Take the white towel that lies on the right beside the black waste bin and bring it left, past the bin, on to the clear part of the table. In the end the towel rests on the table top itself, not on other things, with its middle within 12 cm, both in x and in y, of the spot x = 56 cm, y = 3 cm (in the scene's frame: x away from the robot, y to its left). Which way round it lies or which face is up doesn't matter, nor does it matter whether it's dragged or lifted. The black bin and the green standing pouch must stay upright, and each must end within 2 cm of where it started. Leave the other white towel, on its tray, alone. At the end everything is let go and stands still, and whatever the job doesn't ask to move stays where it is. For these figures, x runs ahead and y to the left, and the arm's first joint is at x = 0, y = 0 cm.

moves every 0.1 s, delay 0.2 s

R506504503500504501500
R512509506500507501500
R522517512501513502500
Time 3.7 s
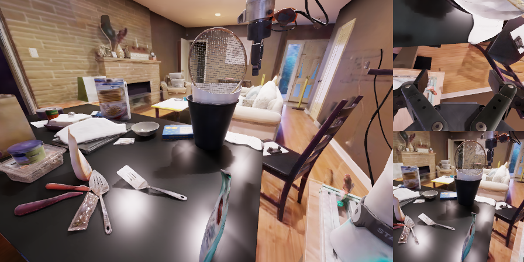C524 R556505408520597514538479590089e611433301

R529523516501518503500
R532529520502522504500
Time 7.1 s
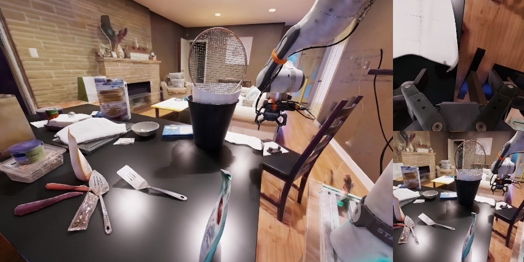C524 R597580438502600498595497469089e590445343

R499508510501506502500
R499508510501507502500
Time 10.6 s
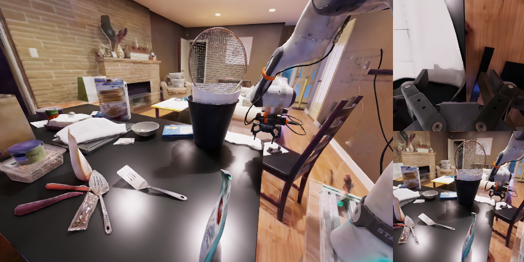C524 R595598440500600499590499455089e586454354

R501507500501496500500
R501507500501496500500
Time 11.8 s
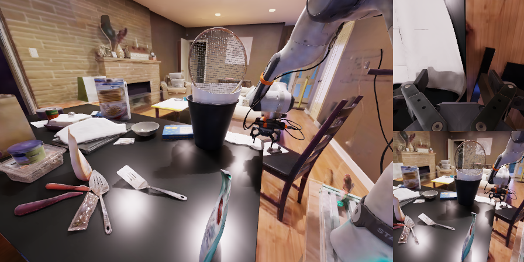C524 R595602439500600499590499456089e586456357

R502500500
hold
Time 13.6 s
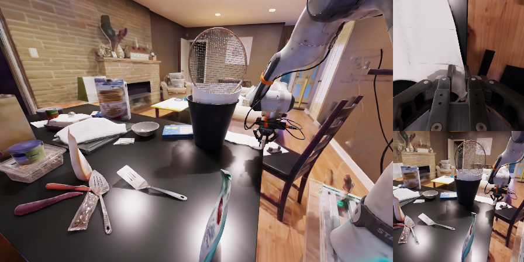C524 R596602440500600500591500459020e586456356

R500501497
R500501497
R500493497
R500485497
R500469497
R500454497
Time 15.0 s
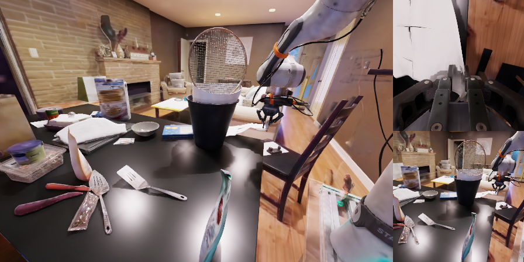C524 R595574442499600502592502461018e592443341

R502410483498504499490
R498409478498504499490
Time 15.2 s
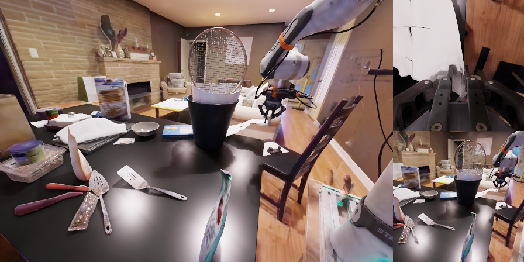C524 R595563440499600501592501461018e595440335

R496411474499504499490
R494421473499504499490
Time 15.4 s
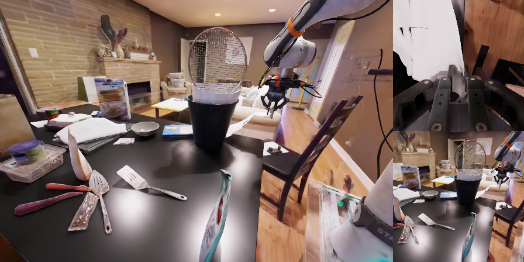C524 R595551438499600501592501462018e599437328

R493430472499504498490
R494445476498504498490
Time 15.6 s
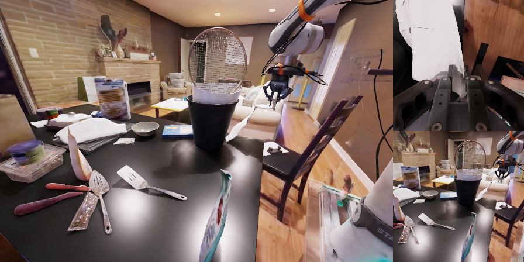C524 R593539435498600501592502462018e603435321

R496456480498504497490
R500471487498504497490
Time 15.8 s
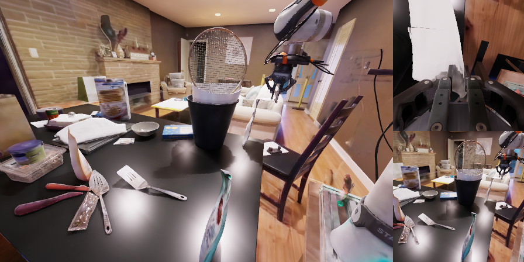C524 R592530432497600501592503462018e607434315

R503481493498504497490
R505488497498504497490
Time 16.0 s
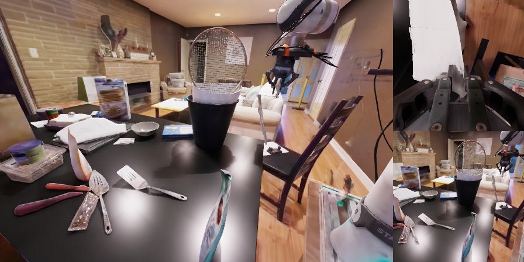C524 R590526429497600501592503462018e608433312

R506490498498504496490
R506490498498504496490
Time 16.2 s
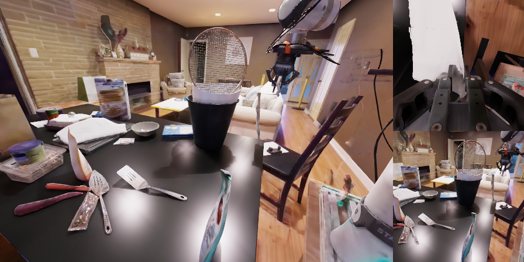C524 R590523428497600501592503462018e609433310

R505490498498504496490
R505490499498504497490
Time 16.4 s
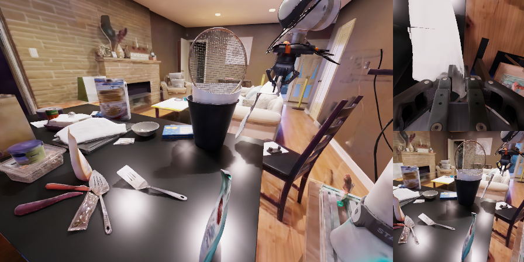C524 R590523428497600501592503462018e609433310

R505490499499504497490
R506490499499504497490
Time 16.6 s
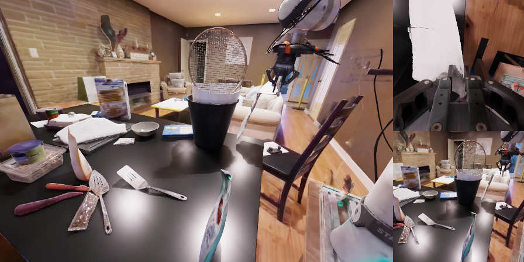C524 R590523428497600501592503462018e609433310

R506490499499504497490
R506490499499504497490
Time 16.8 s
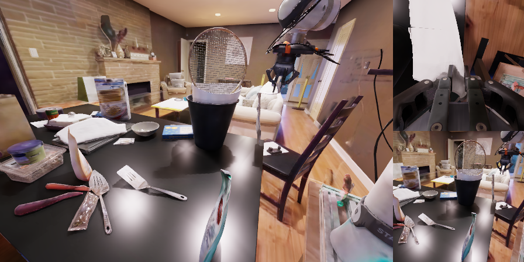C524 R590523428497600501592503462018e609433310

R506490499499504497490
R506490499499504497490
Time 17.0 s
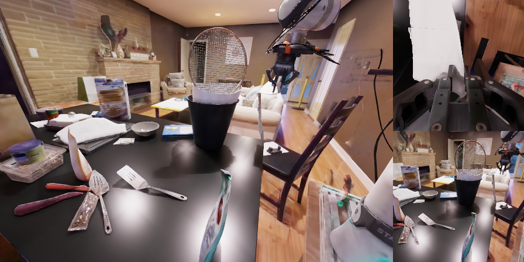C524 R590523428497600501592503462018e609433310

R504491499499504497490
R503492499499503498490
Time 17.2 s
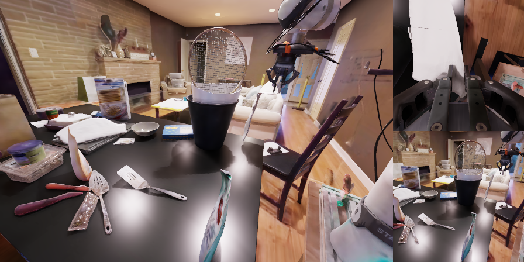C524 R590523428498600501592502461018e609433310

R501495499
R501498500
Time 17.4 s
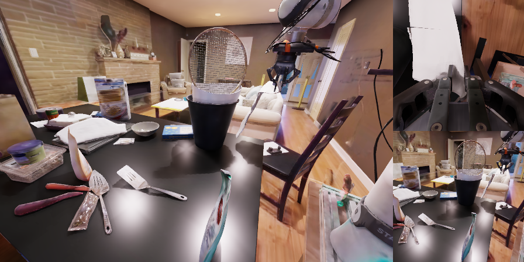C524 R591522428500600501591501460018e609433310

hold
R495499491
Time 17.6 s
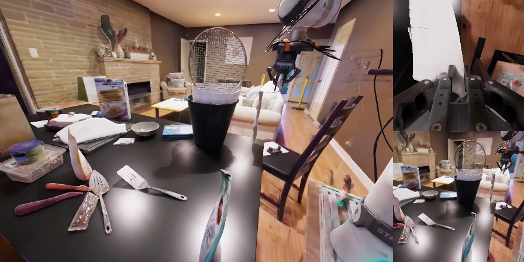C524 R591521428500600501591500459018e609433310

R488498482
R480498471
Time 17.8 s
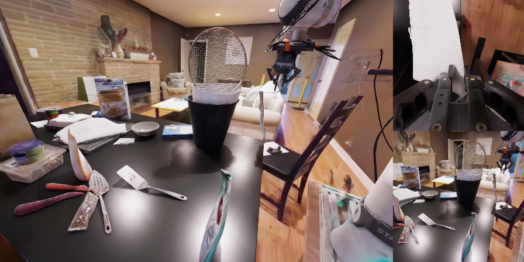C524 R591521427500600501591500459018e609433310

R473499462
R475500460
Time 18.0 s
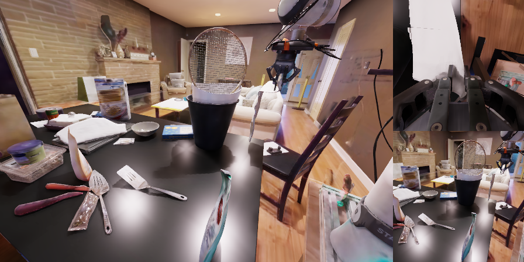C524 R589521426501600500591500458018e610433309

R475501457500501501490
R475502456
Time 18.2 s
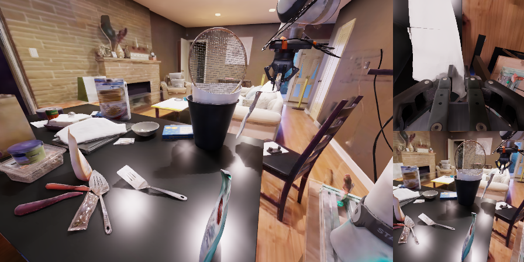C524 R585520422501600500591499458018e611433306

R474502454
R479503463
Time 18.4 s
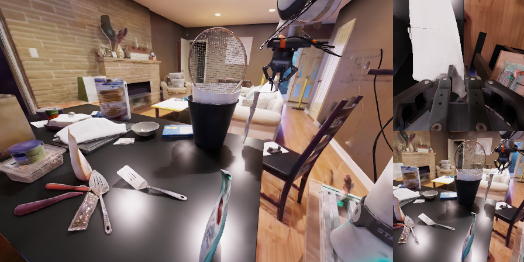C524 R581520416501600500591499458018e613433302

R478503463
R477503462501501501490
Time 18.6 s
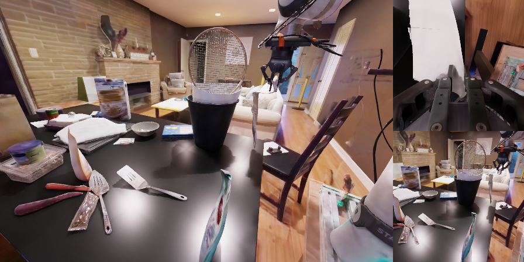C524 R577520411501600499591499458018e615433298

R474504459
R479504465
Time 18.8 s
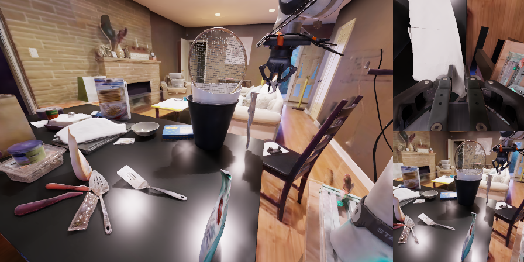C524 R574520406500600500591500458018e617434295

R478504464500501500490
R477504462
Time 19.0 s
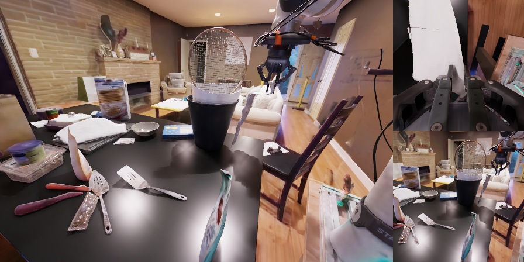C524 R569520401501600500590500457018e618434292

R473505459
R476505466499502502490
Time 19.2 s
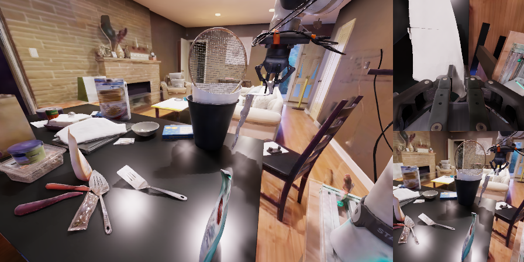C524 R566520397501600501590499457018e619435290

R474505465499502502490
R473506463499502503490
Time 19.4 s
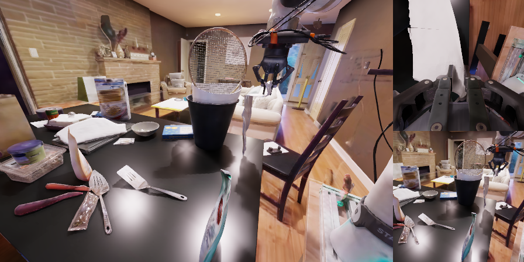C524 R563520392502600501590498457018e620436288

R469506460499502502490
R474506466
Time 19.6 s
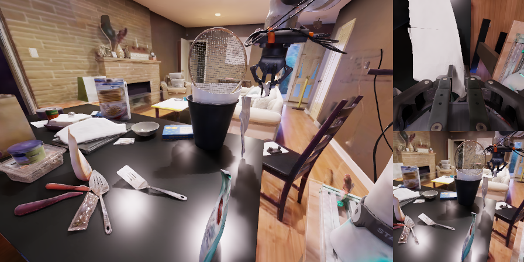C524 R559520388502600501590499456018e621436286

R473507466
R472508466499501502490
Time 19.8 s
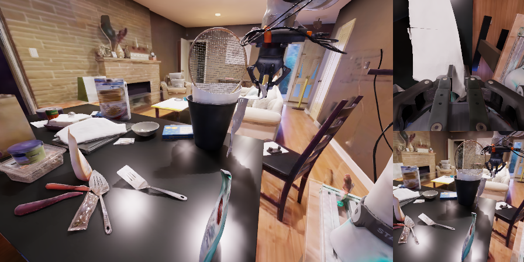C524 R555521383502600501590499456018e622437284

R468509463498502503490
R473508470499501503490
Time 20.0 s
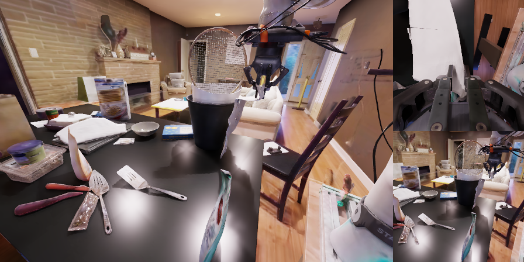C524 R551521378502600501590499456018e623437283

R471510471499502502490
R468512472499502502490
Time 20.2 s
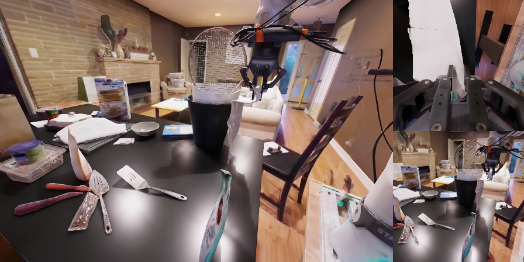C524 R546522373502600501590498456018e623437282

R463514470499502503490
R468513477500501503490
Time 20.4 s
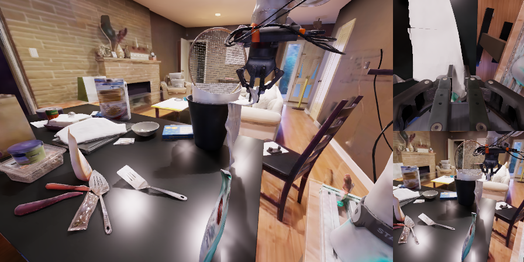C524 R543523369503600501589498455018e623437282

R465519483500501503490
R462523487499502503490
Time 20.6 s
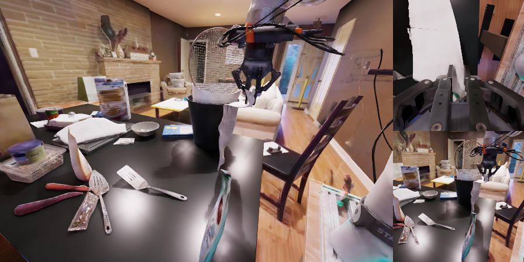C524 R538524364503600500589498455018e623437282

R456528488499502503490
R463525491498502502490
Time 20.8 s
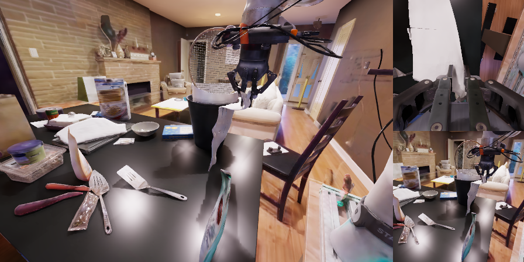C524 R534525361502600501589499455018e622437282

R463529499498502502490
R462532506498502502490
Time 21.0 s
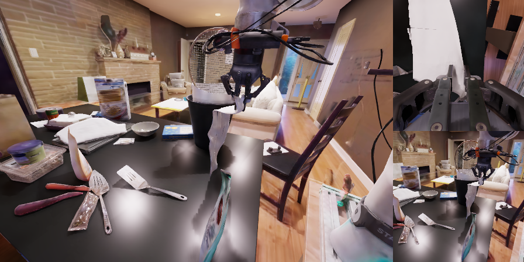C524 R529528359502600501589499455018e620436284

R458535511499502503490
R464530510498502502490
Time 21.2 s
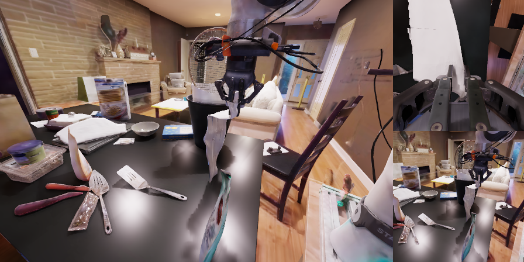C524 R525532359502600501589499454018e617435287

R463532511498502502490
R461532513498502502490
